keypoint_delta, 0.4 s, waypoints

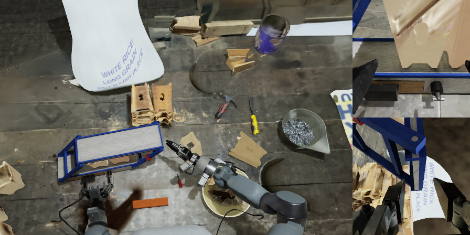R -26 1258 467, -84 0 55, 0 -100 0, 36. L -357 1345 336, -19 34 92, 98 0 20, 96. Camera 1494, 1 90 43, 100 -1 0

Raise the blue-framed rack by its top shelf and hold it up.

R459499527500496500500505500 L500500500504500501495500499
